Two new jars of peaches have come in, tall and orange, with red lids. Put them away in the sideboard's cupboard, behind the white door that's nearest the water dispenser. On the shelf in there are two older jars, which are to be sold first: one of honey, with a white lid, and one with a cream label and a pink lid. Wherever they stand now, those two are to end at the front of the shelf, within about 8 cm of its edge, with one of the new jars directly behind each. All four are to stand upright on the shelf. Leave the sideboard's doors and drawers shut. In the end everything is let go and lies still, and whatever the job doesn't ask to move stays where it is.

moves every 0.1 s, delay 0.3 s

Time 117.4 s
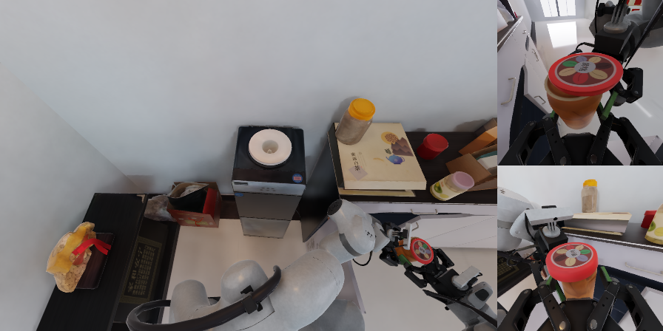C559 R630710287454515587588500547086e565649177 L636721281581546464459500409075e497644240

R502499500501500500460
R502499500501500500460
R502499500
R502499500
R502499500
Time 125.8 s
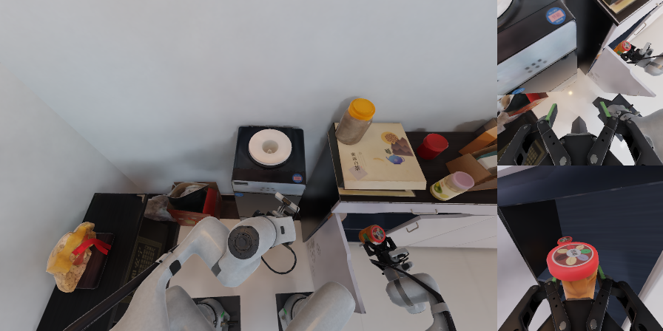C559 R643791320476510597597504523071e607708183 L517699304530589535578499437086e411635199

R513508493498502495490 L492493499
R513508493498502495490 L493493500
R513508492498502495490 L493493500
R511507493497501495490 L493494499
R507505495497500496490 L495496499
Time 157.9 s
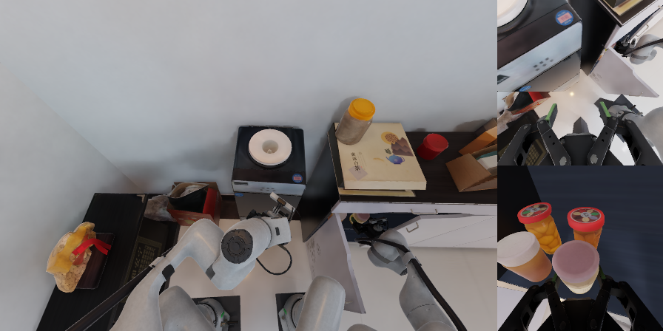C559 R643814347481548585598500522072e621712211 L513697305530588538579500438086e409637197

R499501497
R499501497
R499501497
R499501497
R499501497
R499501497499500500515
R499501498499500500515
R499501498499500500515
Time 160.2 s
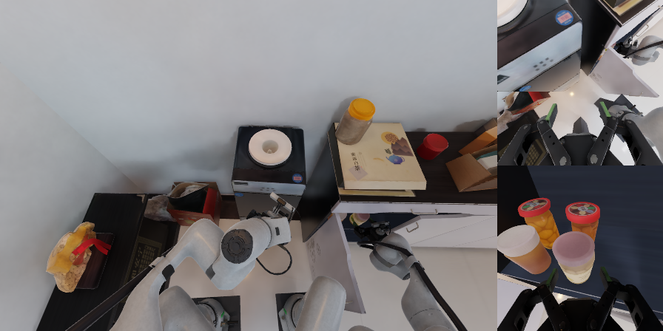C559 R646814340482550585598500521086e620710207 L513697305530588538579500438086e409637197

R493483462502498501500
R489480462503498501500
R487478460503498500500
R488480467503498500500
R489479466503498500500
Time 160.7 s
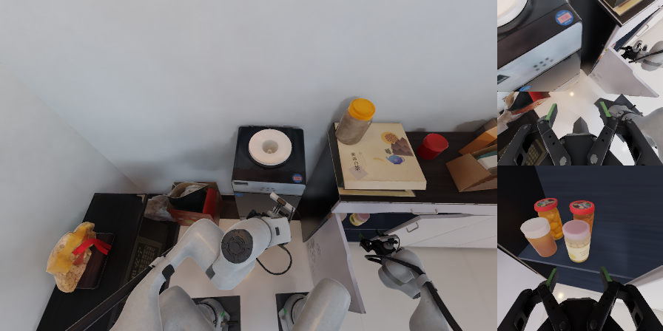C559 R648810323483548586598500520086e614704194 L513697305530588538579500438086e409637197

R489477465503498500500
R489475463503498500500
R491477469
R491476467503499500500
R491475465503499500500
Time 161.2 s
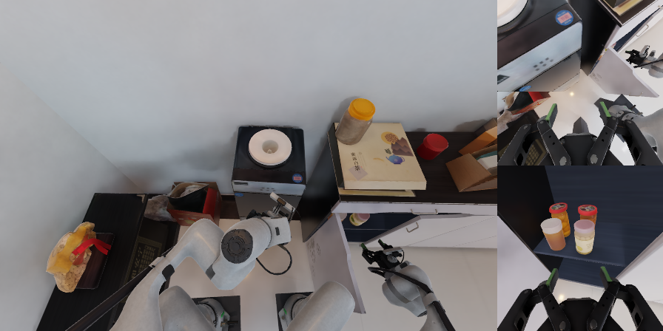C559 R645804309482545588598500520086e607697183 L513697305530588538579500438086e409637197

R491474462503499500500
R492477468503498500500
R492477466502498499500
R492477465502498499500
R491475462502498499500e463484478
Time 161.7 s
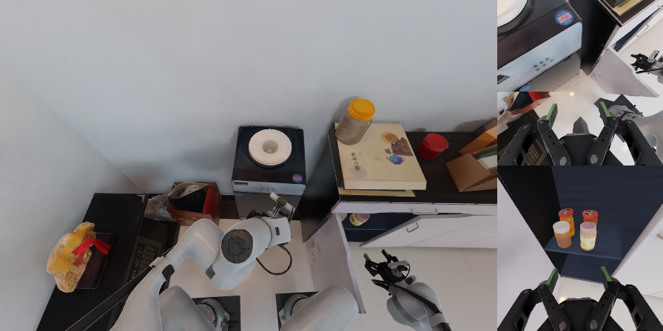C559 R642797296483542589598501518086e597690173 L513697305530588538579500438086e409637197

R493479468e468488481
R493478465502498499500
R492478464502499500500
R492476460502499501500
R493480466
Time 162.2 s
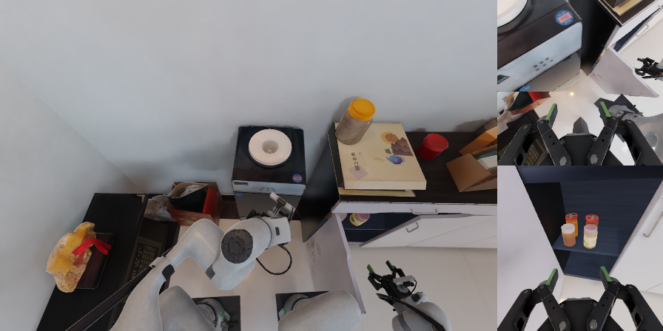C559 R639790283483538591598500518086e585684166 L513697305530588538579500438086e409637197

R493480464501498500500
R492480463
R491478460501497499500
R493482465500497499500
R493481463500498499500
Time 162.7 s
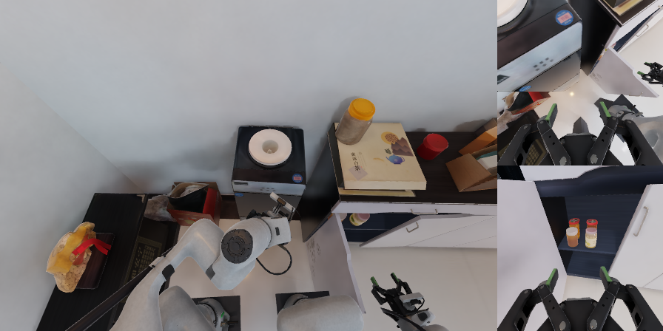C559 R637782269484534593599501516086e573679161 L513697305530588538579500438086e409637197

R492481461500498499500e468490494
R492479458501497499500e467491495
R494483463
R495482461500498499500
R496482458500498499500
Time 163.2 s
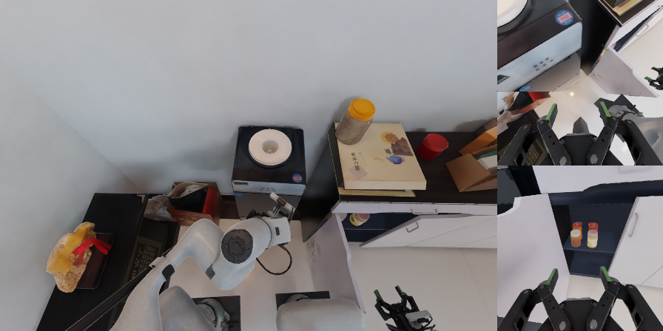C559 R634775257484531594599501516086e563673160 L513697305530588538579500438086e409637197

R495480454500498499500
R496484459
R490484460500497499500
R483484462500497499500e472493501
R477482461500497499500
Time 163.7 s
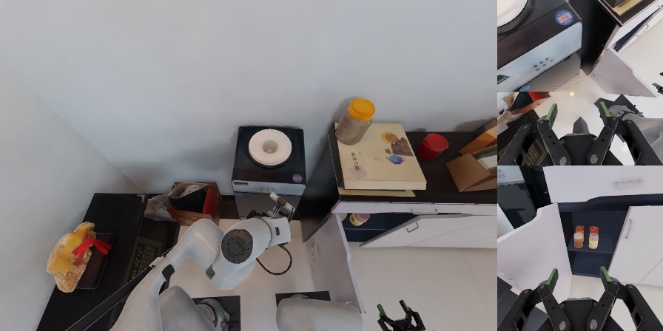C559 R630768244486527595599501515086e552669159 L513697305530588538579500438086e409637197

R481486466499497499500
R473489473498498499500
R465492481498497499500
R457493487497497499500
R460495490497496499500
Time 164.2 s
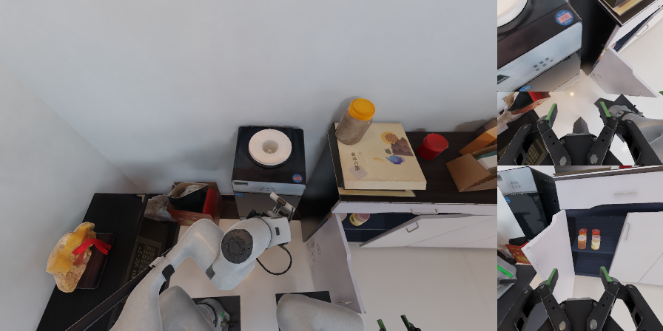C559 R623762233486524596599501514086e543666161 L513697305530588538579500438086e409637197

R462497492496497499500e470486512
R466499494496496499500e474489511
R471499495496496499500
R475499495497497499500
R479500494497497499500
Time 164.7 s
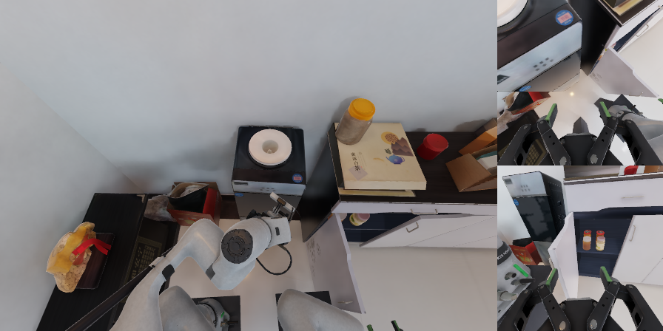C559 R611759230486523596599500514086e533661164 L513697305530588538579500438086e409637197

R481501494496496499500
R483501493496496499500
R485501493496496499500
R485501493496496499500
R485501492496496499500
